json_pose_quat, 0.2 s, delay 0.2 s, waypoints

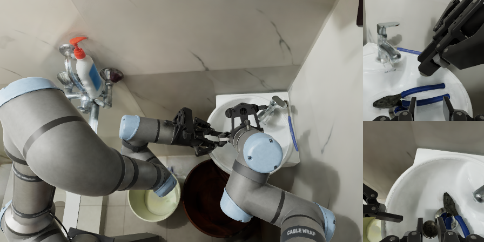R 476 -160 112, 44 16 -88, 34 -94 -1, 21. L 453 -111 82, 17 -88 -44, -94 -28 21, 37. Camera 190 -133 904, 34 18 -92, 20 -97 -12
{"right": {"position": [0.476, -0.160, 0.112], "rotation": [0.044, -0.956, -0.165, -0.237], "gripper": 0.021}, "left": {"position": [0.453, -0.111, 0.082], "rotation": [0.386, 0.712, -0.460, 0.365], "gripper": 0.037}}

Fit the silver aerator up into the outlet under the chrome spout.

{"right": {"rotation": [0.041, -0.957, -0.164, -0.236], "gripper": 0.000}, "left": {"position": [0.459, -0.129, 0.079], "rotation": [0.379, 0.719, -0.452, 0.368]}}
